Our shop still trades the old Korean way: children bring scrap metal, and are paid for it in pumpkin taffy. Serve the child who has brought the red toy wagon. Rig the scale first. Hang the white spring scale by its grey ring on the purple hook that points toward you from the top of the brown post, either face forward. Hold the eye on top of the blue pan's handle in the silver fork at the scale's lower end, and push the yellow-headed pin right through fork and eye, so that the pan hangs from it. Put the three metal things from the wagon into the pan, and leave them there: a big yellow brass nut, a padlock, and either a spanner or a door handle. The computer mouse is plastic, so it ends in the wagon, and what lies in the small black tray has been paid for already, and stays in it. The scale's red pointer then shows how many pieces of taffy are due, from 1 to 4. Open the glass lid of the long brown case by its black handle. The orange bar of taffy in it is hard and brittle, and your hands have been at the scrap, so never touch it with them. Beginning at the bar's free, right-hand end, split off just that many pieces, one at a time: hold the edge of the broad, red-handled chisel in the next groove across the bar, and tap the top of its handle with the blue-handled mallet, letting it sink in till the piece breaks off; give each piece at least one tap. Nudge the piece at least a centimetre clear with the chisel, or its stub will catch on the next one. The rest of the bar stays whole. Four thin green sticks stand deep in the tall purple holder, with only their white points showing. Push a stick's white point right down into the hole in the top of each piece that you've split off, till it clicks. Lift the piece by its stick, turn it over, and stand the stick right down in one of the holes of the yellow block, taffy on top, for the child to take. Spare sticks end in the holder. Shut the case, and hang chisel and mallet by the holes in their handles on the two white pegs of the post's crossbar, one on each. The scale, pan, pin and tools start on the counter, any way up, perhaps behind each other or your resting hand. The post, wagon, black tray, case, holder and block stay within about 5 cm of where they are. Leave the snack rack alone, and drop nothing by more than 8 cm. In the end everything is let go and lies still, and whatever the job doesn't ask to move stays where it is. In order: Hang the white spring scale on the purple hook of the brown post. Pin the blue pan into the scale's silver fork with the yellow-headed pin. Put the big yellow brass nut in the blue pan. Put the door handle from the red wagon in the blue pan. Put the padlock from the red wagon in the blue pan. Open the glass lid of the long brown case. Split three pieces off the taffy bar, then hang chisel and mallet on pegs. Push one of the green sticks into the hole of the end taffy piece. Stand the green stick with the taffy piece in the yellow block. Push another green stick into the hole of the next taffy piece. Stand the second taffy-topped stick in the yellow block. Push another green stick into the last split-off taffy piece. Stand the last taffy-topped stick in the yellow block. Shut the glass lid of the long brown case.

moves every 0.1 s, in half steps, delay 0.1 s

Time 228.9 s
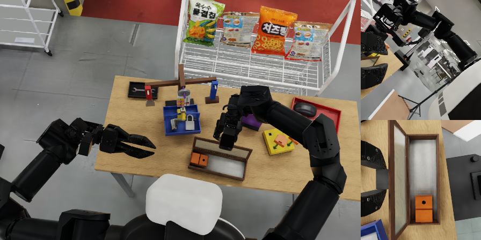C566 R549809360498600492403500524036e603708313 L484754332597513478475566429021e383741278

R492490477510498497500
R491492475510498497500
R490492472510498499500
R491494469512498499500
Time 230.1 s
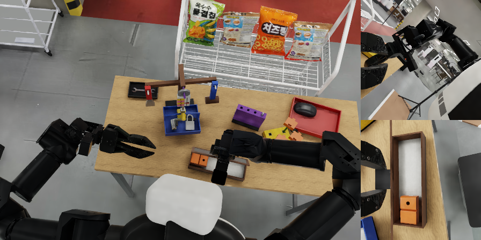C566 R546809344505598521403500523036e615707303 L484754332597513478475566429021e383741278

R487524460510498497500
R489530461510498499500
R490532463508498500500
R490528472506500498500
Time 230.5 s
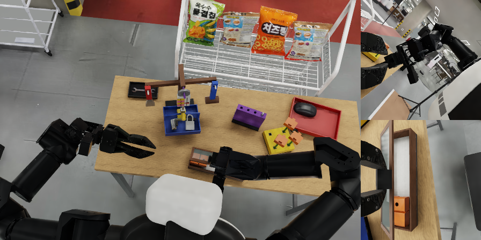C566 R544814339507595530403499523036e614712304 L484754332597513478475566429021e383741278

R492522477
R493522481502498499500
R493522483
R494522485
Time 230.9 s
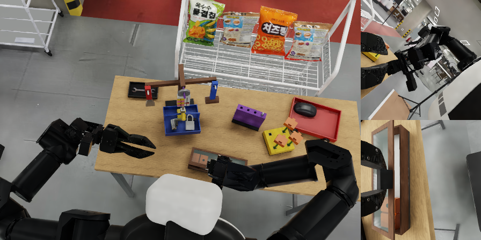C566 R543818336508594532403500524036e613715305 L484754332597513478475566429021e383741278

R494520487
R497514490
R498506492
R496502495e493496506
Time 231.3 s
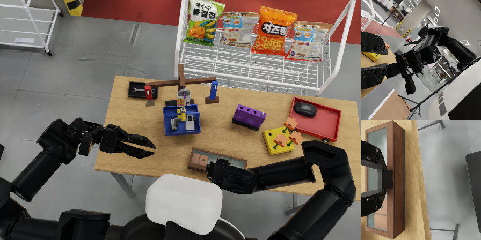C566 R543821335507594532403500523036e612717305 L484754332597513478475566429021e383741278

R496502495e493496506
R498502494
R498500494
R496500495
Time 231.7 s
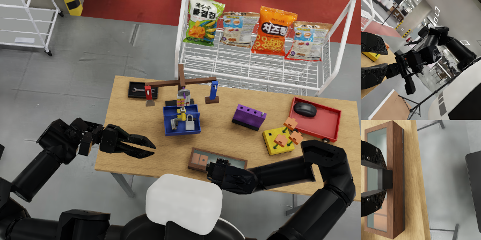C566 R543821335507594532403500523036e612717306 L484754332597513478475566429021e383741278

R496500495
R496500495500498500521
R496500495500498500521
R499500498500500500517
R500500500502500499508
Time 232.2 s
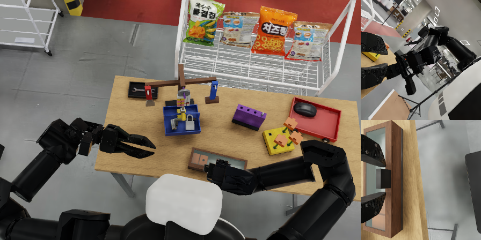C566 R543821334507594532403500523054e612717306 L484754332597513478475566429021e383741278

hold
hold
hold
hold
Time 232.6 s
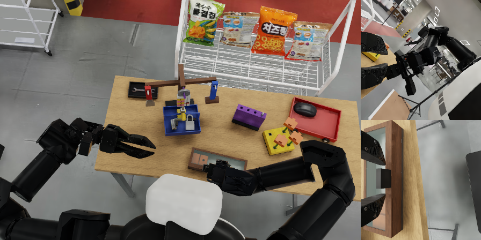C566 R543821334507594533403500523056e612716305 L484754332597513478475566429021e383741278

R499474490
R497446480
R490420480
R490410480
R490426486
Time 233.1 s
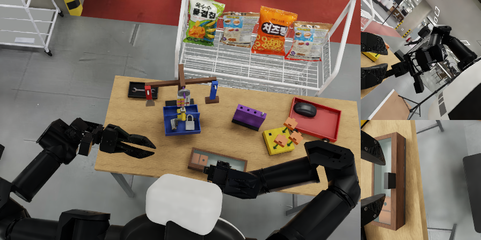C566 R542808329508594532403501523056e614712304 L484754332597513478475566429021e383741278

R492446494
R498472499
R499488502
hold
